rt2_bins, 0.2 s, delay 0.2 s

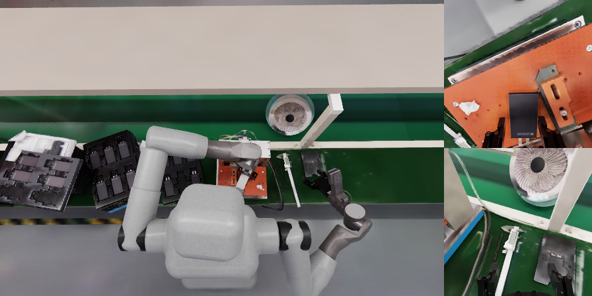R 263 -438 153, 76 32 -57, 38 -93 -1, 70. L 264 -140 138, -1 -1 -100, 41 91 -1, 46. Camera -7 -34 1206, 36 1 -93, 0 -100 -1

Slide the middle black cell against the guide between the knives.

0 128 128 128 128 128 128 0 128 128 128 128 128 128 85
